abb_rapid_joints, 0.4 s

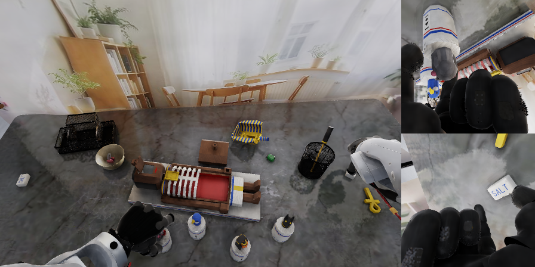R joints -29 -33 -4 -65 -33 24 20, 521 -527 54, -8 -11 -99, -82 58 0, 52, tips -30 -117 220, -14 -178 208, -6 -114 116, 1 -118 100, 4 -112 83. L joints 57 -25 1 -124 56 36 0, 301 94 86, -7 -33 -94, 97 -25 1, 44, tips -24 141 198, -15 190 192, -14 134 98, -5 130 90, 3 129 80. Camera 93 -19 711, 66 1 -75, -1 -100 -2
T_ROB_R: MoveAbsJ [-29.4,-32.9,-4.3,-64.6,-32.6,24.2,20.2], vmax, fine, tool0;
T_ROB_R: g_MoveTo 52.5;
T_ROB_R: Set_thumb [-30.3,-116.8,220.0];
T_ROB_R: Set_index [-13.5,-178.1,207.6];
T_ROB_R: Set_middle [-6.1,-114.4,115.8];
T_ROB_R: Set_ring [1.1,-117.7,99.9];
T_ROB_R: Set_little [4.0,-112.4,83.1];
T_ROB_L: MoveAbsJ [57.0,-25.3,1.0,-124.1,55.5,35.6,-0.3], vmax, fine, tool0;
T_ROB_L: g_MoveTo 44.1;
T_ROB_L: Set_thumb [-24.3,140.7,198.5];
T_ROB_L: Set_index [-14.6,189.9,192.1];
T_ROB_L: Set_middle [-13.6,134.2,98.0];
T_ROB_L: Set_ring [-4.9,129.6,90.4];
T_ROB_L: Set_little [3.1,128.5,80.1];

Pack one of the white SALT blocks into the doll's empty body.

T_ROB_R: MoveAbsJ [-31.9,-36.2,-4.2,-59.4,-31.3,23.8,17.2], vmax, fine, tool0;
T_ROB_R: g_MoveTo 55.2;
T_ROB_R: Set_thumb [-30.0,-117.0,220.0];
T_ROB_R: Set_index [-13.3,-177.9,207.5];
T_ROB_R: Set_middle [-5.9,-114.4,116.0];
T_ROB_R: Set_little [3.9,-112.5,82.9];
T_ROB_L: g_MoveTo 46.0;
T_ROB_L: Set_thumb [-24.0,141.0,198.4];
T_ROB_L: Set_index [-14.3,189.5,191.9];
T_ROB_L: Set_middle [-13.5,134.2,98.1];
